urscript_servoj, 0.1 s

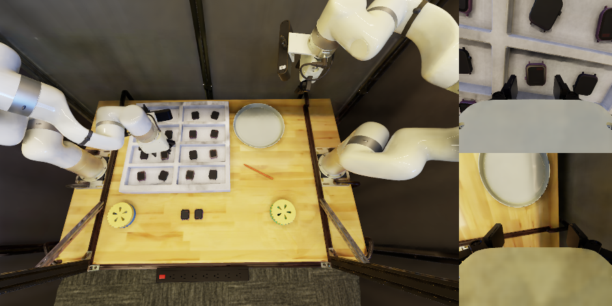R joints -40 -43 -42 -7 78 -32, 217 -324 323, 18 1 -98, 98 -11 18, 89. L joints 11 -14 -22 0 34 -90, 55 220 68, 0 0 -100, -18 98 0, 54. Camera -284 -73 886, 37 0 -93, -1 -100 0
servoj([-0.6967, -0.7556, -0.7374, -0.1136, 1.3566, -0.5539]) # right
rq_move(0) # right
servoj([0.1909, -0.2386, -0.3762, 0.0002, 0.5998, -1.5771]) # left
rq_move(100) # left

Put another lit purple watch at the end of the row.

servoj([0.1913, -0.2051, -0.3692, -0.0014, 0.5588, -1.5765]) # left
rq_move(99) # left
